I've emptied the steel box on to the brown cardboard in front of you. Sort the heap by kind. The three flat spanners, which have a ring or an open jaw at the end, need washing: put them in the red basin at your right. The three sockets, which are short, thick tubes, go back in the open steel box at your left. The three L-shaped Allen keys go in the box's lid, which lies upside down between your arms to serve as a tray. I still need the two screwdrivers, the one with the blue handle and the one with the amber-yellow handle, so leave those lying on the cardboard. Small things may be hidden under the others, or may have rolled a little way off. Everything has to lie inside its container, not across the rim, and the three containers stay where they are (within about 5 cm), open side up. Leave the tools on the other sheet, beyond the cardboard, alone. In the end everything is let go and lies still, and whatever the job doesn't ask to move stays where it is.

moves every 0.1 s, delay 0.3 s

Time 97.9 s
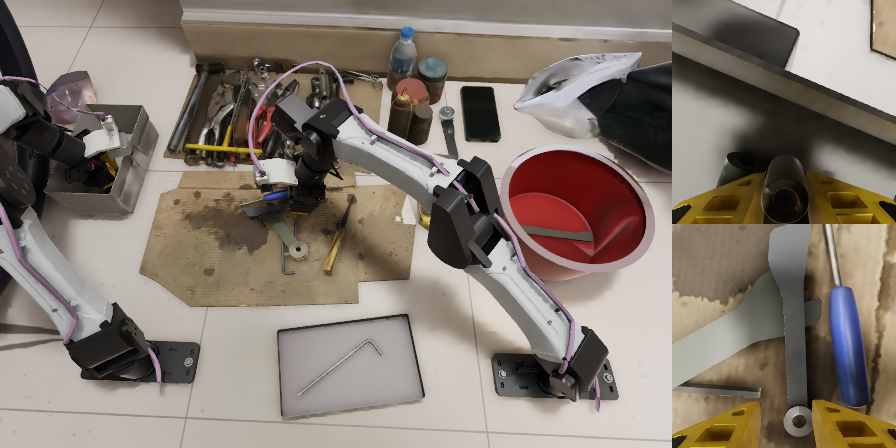C563 R473676352460592493485501599027 L376675369532594512536499407031

R495510503 L501476500
R496509503 L500464500
R497508503 L499458500
R497509502 L500460499
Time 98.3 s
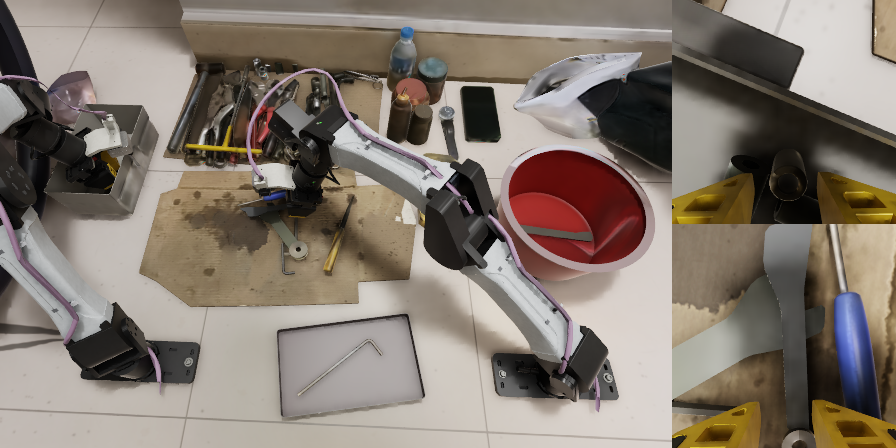C563 R472679352460591493485501599027 L377673369532594512536500407032

R498509502 L502471495
R498509501 L503478494497500498500
R499507501 L503481494497500498500
R499504500 L502482496
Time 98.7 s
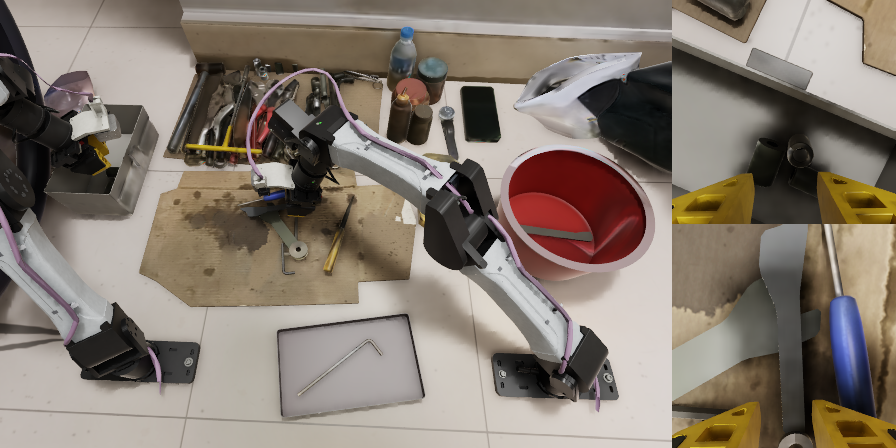C563 R471679353459591494486500599027 L376661371530594515536503407032

L501484497
L501487497
L501488498
L501489498
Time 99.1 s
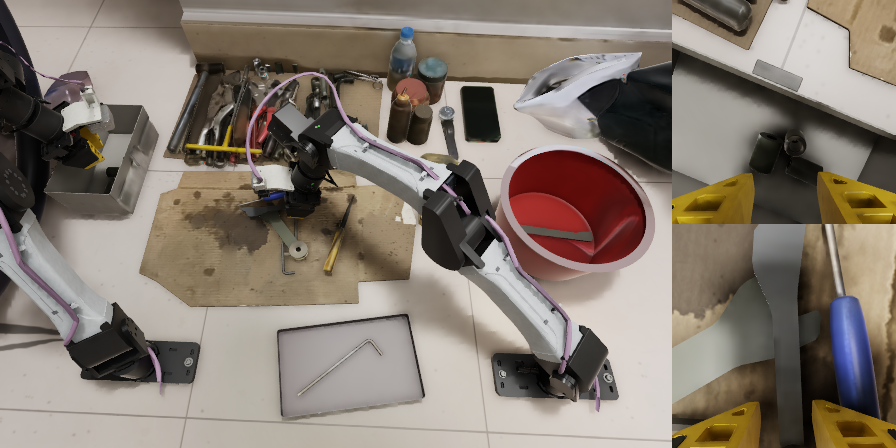C563 R471681353460591494486500599027 L376656370531594514536501407032

L501489498
L500491498
L500495499
L500498498
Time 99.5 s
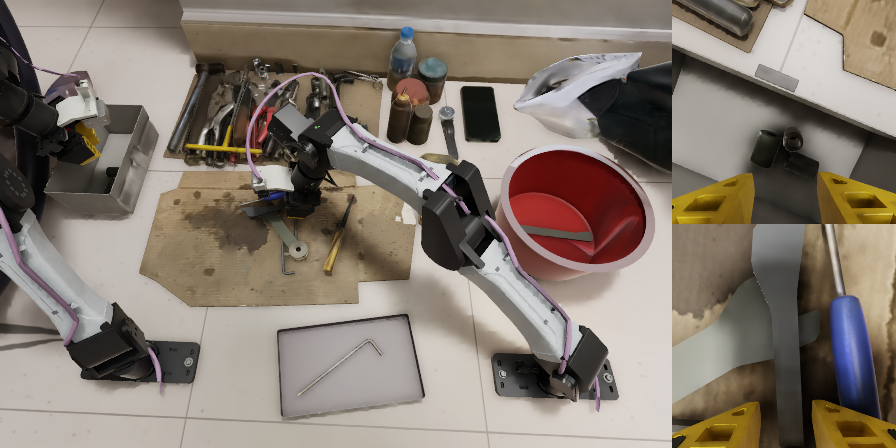C563 R471681353460591494486500599027 L377653370531594513536501407032

hold
hold
hold
R501500500499500500474
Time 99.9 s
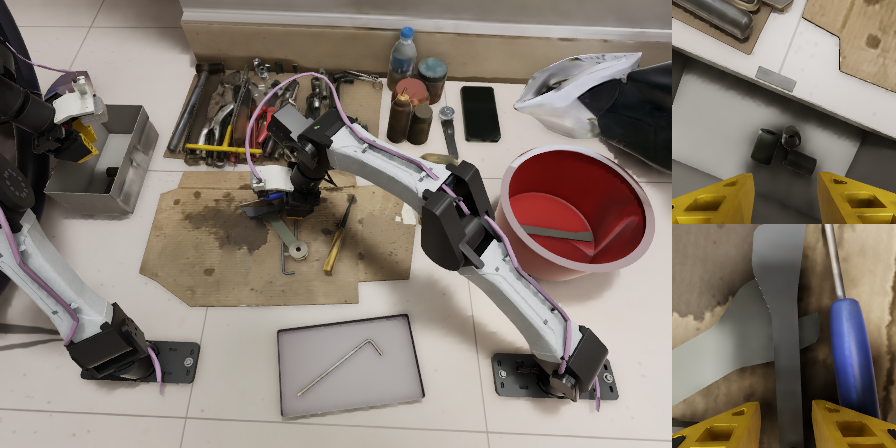C563 R471681353459591494486500599027 L377652370531594513536501407032

R502500500499500500474
R502495500500500500487 L501503501
R502490499500500501487 L501503501
R502480500500500501487 L500504501
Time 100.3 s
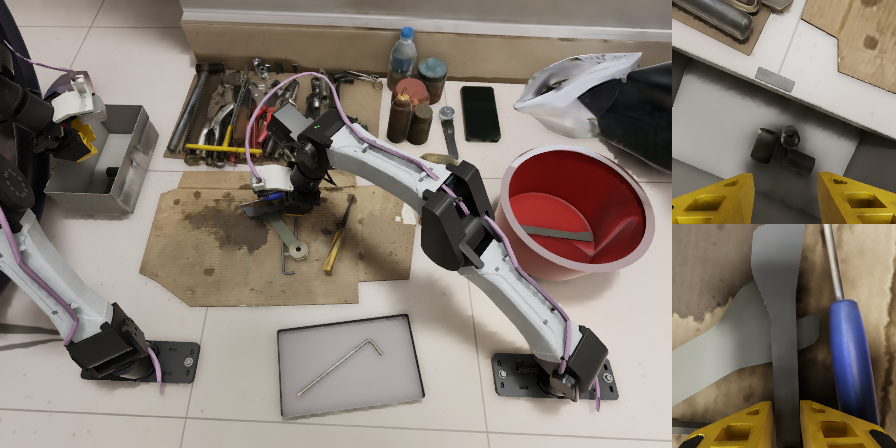C563 R470681353459591494486500599014 L377651370531594513536501407032

R502470499 L500503501
R509458499 L500504501
R517456498 L500503501
R531462494
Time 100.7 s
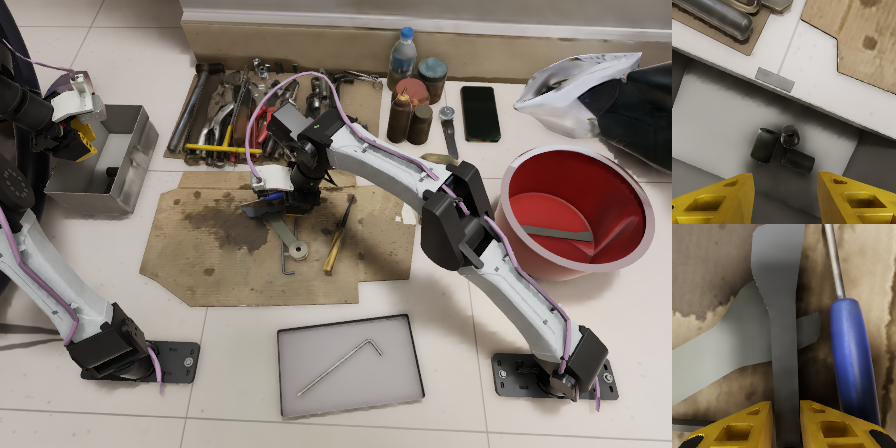C563 R471678353459591495486500599014 L377651370531594513536501407032

R538453494499500499490
R529452500
R515458505503499505490
R506472504503499505490
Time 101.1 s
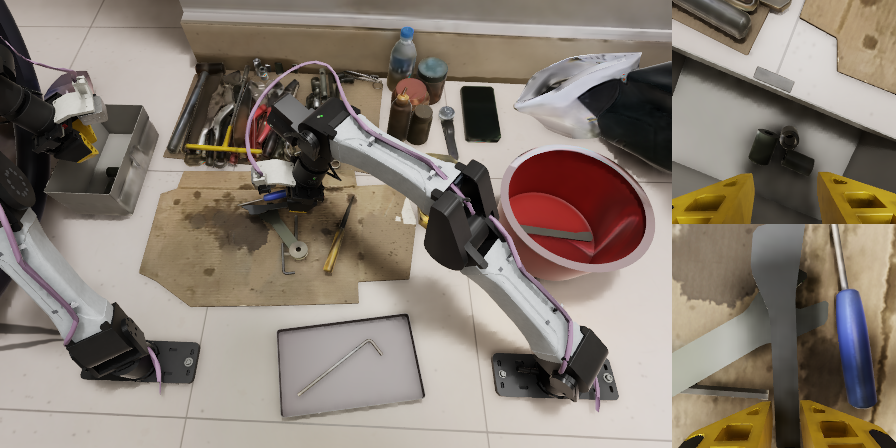C563 R476673349464593491486504599014 L377652370532594512536500407032

R504484500501498503490
R504485500501499503490
R503484500501499503490
R502484499501499503490
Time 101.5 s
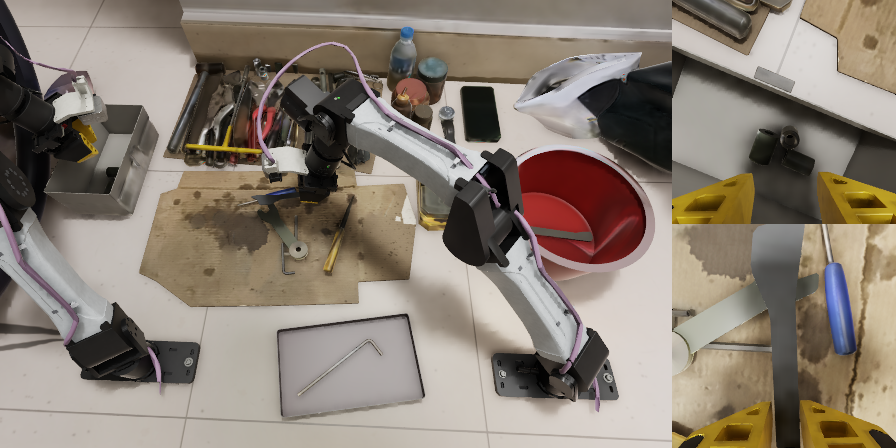C563 R480666351462592493487502599014 L377651370532594512536500407032

R500483501502499504490
R500487501501500503490
R500495502
R500502502
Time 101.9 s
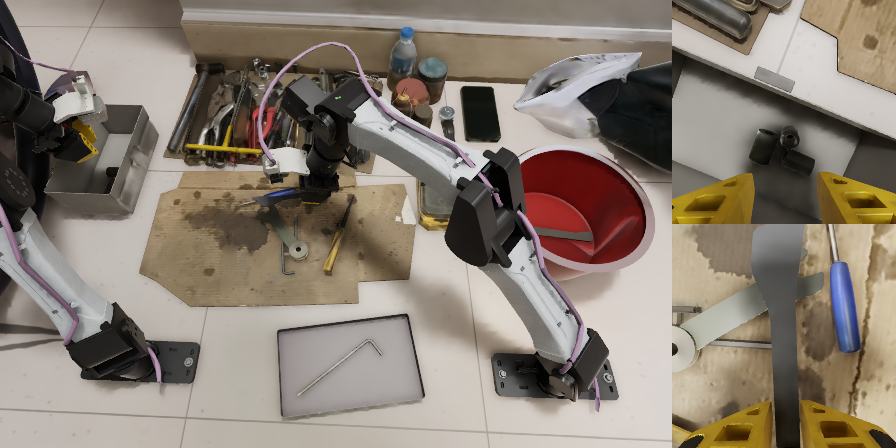C563 R480663350461592493485501599014 L377651370532594512536500407032

R500505502
R499505501
R499505501
R499505501
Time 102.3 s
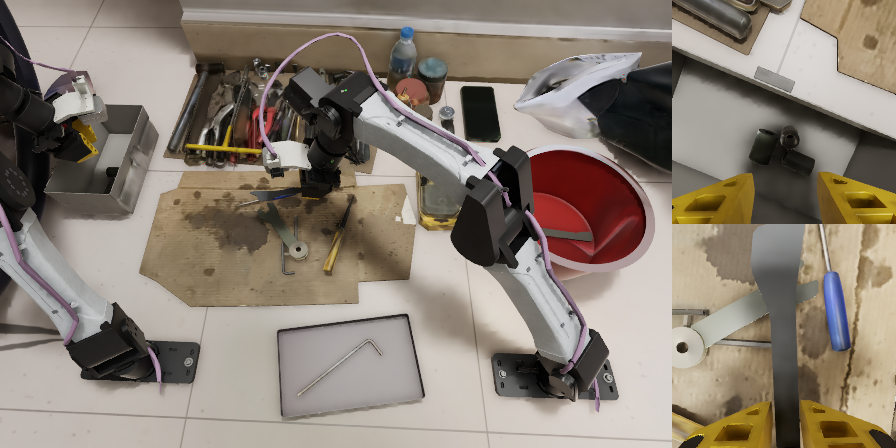C563 R480661351459591494486500599014 L377651370532594512536500407032

R499505501
R499505501
R499505501
R499505501
R499504500
R499505500
R500505500
R500504500
R500503500
R500502500
hold
R500498500
R500497500
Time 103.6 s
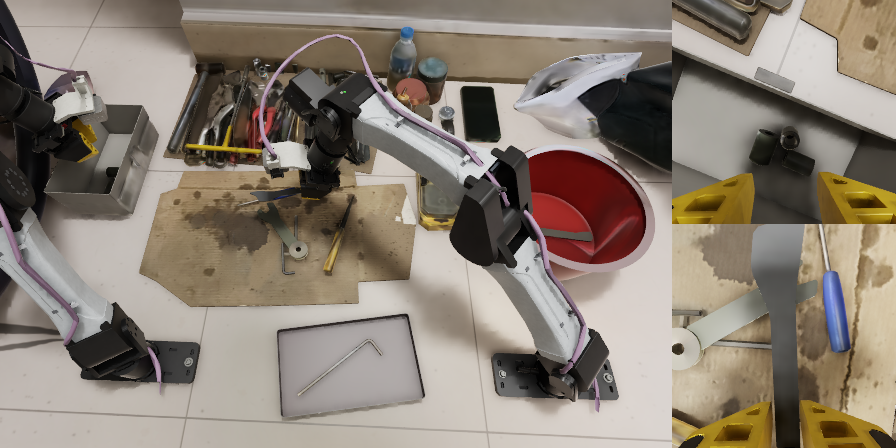C563 R480662351459591493486501599014 L377651370532594512536500407032

R500497500
R500497500
R501498499
hold
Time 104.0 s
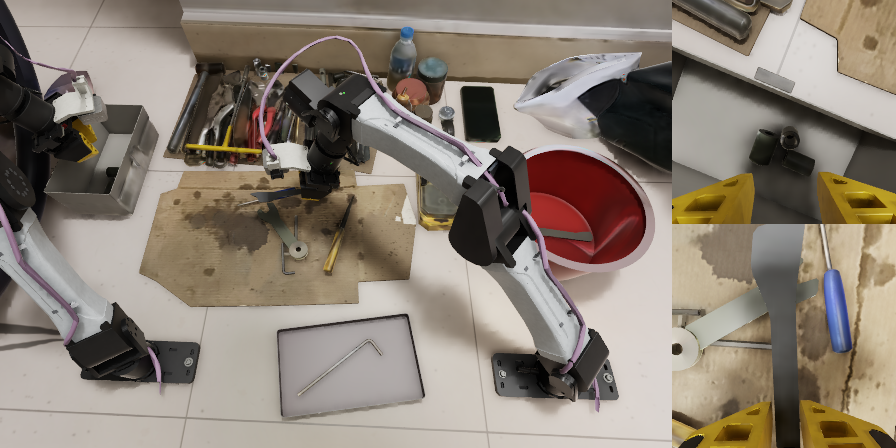C563 R480662351459591494486501599014 L377651370532594512536500407032

R501500498
hold
R515493497500503499490
R528487495500506498490
R526483496501506499490
R526467503505508503490
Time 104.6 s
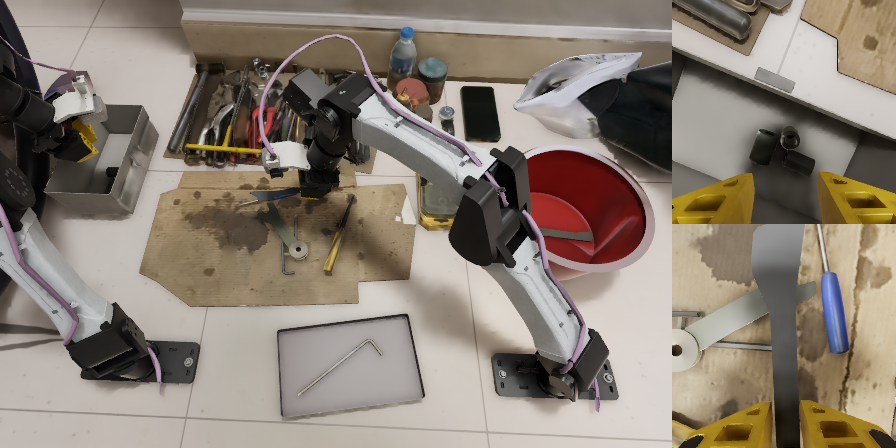C563 R480663351460591493486501599014 L377651370532594512536500407032

R527461506508509504490
R536464501506511502490
R529470503506509502490
R529474503506509501490
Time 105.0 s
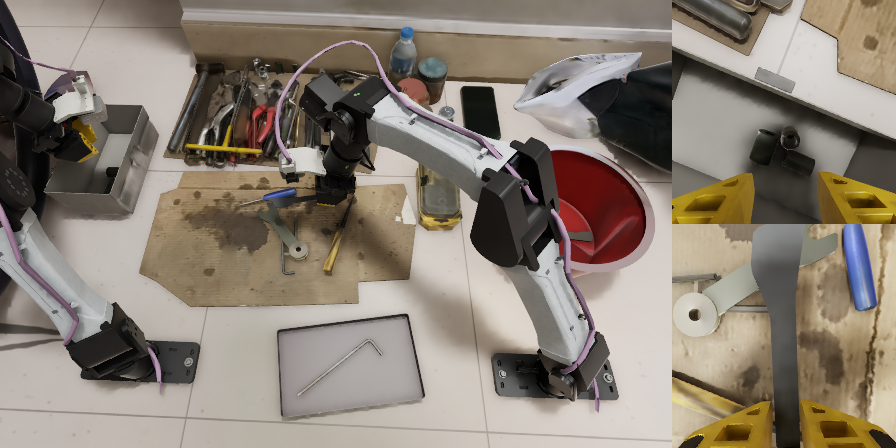C563 R491661347463593492492506600014 L377651370532594512536500407032

R532477502505510501490
R540477499504511499490
R533477501505509500490
R533475502505509500490 L508501495499497500491
